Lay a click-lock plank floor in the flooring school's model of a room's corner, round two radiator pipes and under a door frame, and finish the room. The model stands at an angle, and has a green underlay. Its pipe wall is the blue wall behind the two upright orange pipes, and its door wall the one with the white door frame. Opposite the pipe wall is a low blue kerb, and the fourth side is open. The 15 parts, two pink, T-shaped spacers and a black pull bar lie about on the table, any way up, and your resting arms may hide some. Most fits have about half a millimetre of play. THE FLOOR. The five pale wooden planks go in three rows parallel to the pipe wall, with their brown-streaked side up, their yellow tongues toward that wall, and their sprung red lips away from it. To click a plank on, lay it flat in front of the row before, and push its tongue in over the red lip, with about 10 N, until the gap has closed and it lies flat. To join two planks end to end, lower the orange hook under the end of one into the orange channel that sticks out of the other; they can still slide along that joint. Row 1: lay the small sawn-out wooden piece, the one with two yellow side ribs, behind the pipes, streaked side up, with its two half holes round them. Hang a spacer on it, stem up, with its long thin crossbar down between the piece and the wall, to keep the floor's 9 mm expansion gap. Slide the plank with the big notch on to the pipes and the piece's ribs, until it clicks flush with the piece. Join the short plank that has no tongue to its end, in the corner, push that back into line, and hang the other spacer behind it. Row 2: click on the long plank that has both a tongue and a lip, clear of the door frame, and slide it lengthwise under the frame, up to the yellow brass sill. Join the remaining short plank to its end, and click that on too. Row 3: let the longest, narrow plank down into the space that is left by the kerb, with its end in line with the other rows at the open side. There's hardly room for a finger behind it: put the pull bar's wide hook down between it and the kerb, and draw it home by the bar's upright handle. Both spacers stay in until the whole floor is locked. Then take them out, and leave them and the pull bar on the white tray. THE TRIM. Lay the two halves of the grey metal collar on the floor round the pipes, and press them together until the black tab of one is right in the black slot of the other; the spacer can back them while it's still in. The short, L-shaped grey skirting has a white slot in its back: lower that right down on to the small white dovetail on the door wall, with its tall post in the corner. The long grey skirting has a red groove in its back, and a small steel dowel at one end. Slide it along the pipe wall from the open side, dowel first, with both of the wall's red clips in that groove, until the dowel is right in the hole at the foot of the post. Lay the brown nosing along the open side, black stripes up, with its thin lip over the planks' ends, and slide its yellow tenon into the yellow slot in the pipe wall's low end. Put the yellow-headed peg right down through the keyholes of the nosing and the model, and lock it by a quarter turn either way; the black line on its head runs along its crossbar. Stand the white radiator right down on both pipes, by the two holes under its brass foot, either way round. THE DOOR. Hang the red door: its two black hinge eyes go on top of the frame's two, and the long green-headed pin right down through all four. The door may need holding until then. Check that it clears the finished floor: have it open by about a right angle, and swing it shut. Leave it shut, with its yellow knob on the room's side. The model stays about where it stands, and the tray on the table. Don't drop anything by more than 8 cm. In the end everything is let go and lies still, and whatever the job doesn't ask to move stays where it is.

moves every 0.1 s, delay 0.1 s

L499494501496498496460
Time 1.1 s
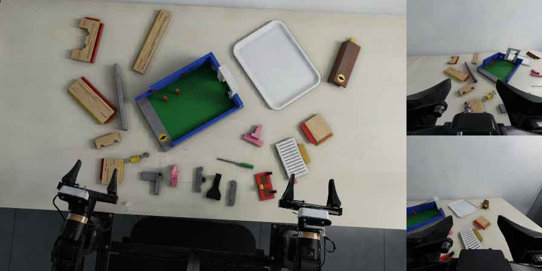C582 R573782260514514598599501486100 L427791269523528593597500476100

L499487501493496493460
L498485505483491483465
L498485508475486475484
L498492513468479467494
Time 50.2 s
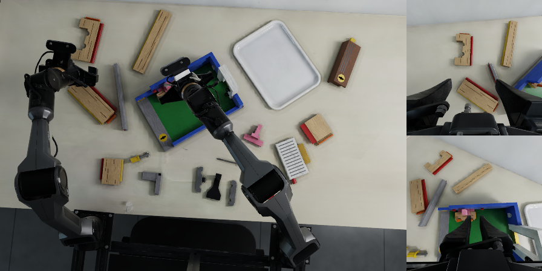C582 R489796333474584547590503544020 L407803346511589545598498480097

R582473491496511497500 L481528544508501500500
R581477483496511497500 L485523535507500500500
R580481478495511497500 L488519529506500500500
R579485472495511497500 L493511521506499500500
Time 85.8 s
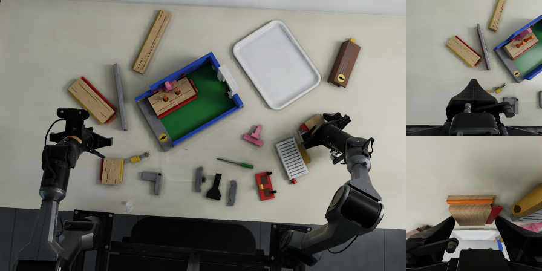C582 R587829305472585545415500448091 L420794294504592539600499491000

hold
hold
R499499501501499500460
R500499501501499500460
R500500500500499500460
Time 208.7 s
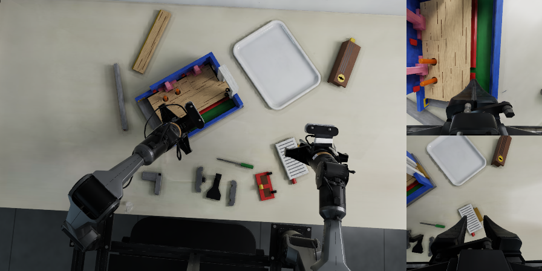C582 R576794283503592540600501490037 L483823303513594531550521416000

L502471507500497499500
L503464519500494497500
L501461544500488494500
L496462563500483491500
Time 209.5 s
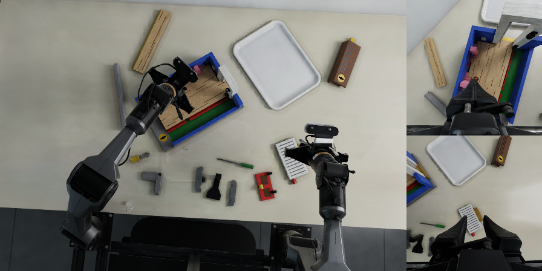C582 R576794283503592540600501490037 L479803336517591539574514435000

L463503573500483488500
L459508570501484488500
L460517560501486490500
L463523552501488491500
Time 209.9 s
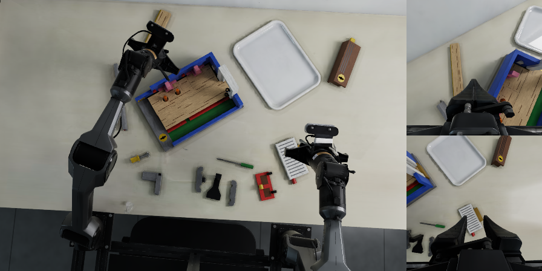C582 R576794283503592540600501490037 L466805360519587545587505452000

L473528537501492493500
L482530527501494494500
L491525518501497496500
L498518513502499497500
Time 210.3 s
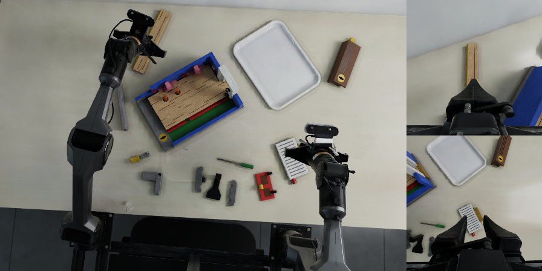C582 R576794283503592540600501490037 L457815369520587546592500460000

L501508508
L503502506
L503500504
L502500503
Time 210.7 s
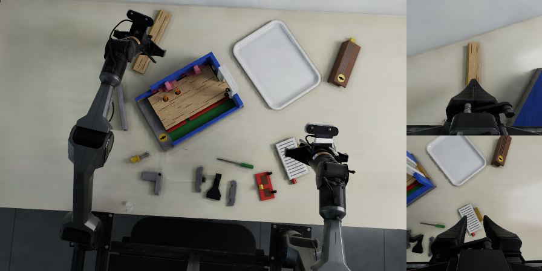C582 R576794283503592540600501490037 L457817371520586547592500460000

L502501503
L502501503
L502501503
L502501503
L502501503
L502500502
L501499502
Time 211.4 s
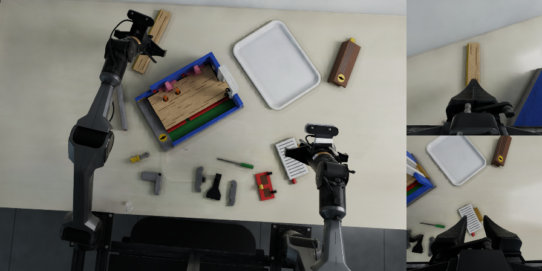C582 R576794283503592540600501490037 L458818371521586547591500459000

L500499502
hold
L500499502
hold
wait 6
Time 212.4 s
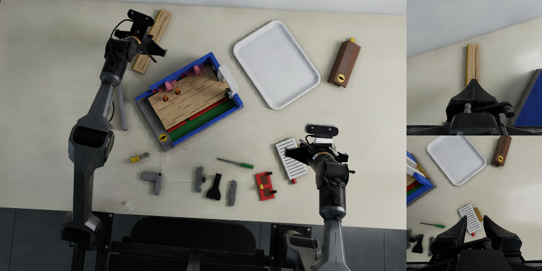C582 R576794283503592540600501490037 L458818371522586547591499459000

L501504501500500500540
L502508502500500500540
L503511502500500500540
L503512502500500500527
L504512502500500500513
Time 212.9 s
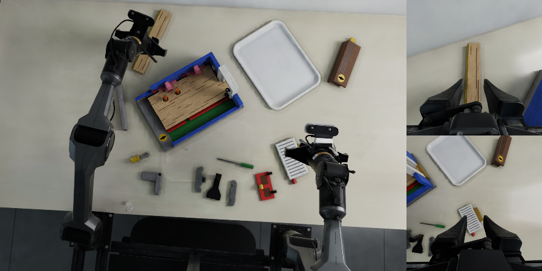C582 R576794283503592540600501490037 L458821372521585547592499460055

L505512502
L504508501
L503506501
L504506502
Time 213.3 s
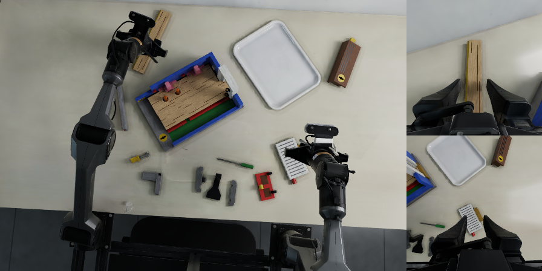C582 R576794283503592540600501490037 L458824373521586547592499460058

L504507502
L504508502
L504509501
L504506501
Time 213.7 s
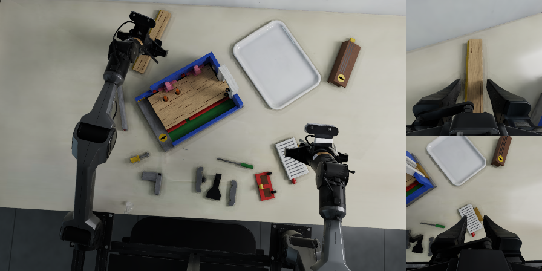C582 R576794283503592540600501490037 L458826374521585547592499460058

L504503500
L504501500
L503499499
L503499499
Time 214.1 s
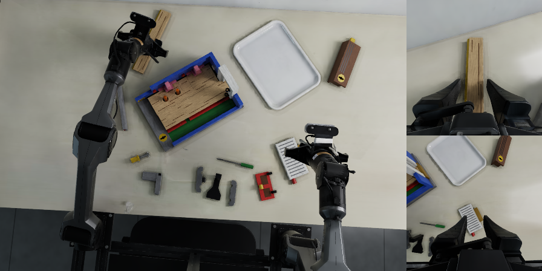C582 R576794283503592540600501490037 L458828374521585547592499460058

L503500499
L503500499
L503500499
L504500498
L504500498
L503500498
L503500498
L503500498
L503500498
L503500498
L503500498
L503500498
L503500498
L503500498
L503500498
L502500499500501500460
L501500499500500500460
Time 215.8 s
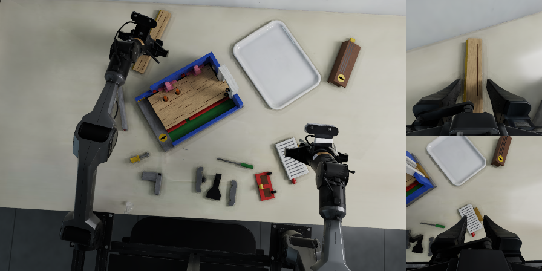C582 R576794283503592540600501490037 L459827374521585548592499460043

L500500499500500500460
L499501499499500500467
L499500499500500500467
L499500499500500500467
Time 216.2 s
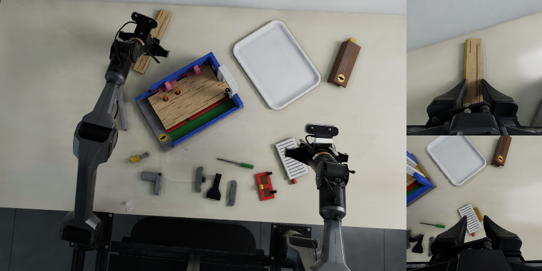C582 R576794283503592540600501490037 L459827374522585548591499459034

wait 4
L499492499
L498483499
L500471495
L502459491500501500490
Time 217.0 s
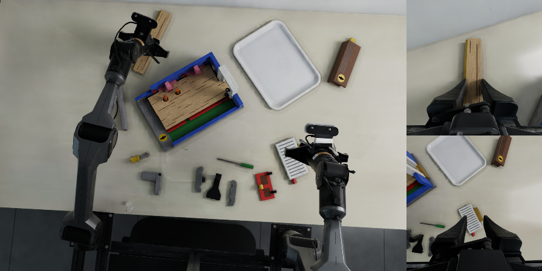C582 R576794283503592540600501490037 L459827373522586546591499459034

L511448479500505500490
L519444466499508499490
L530452450497512499490
L537459441496516498490
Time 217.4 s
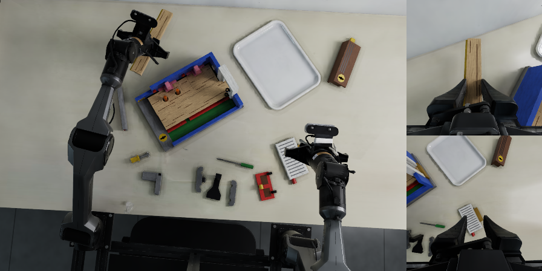C582 R576794283503592540600501490037 L463809364526586544588498453034

L540468434495518497490
L539474431495519496490
L537480428496519496490
L535485427496519496490
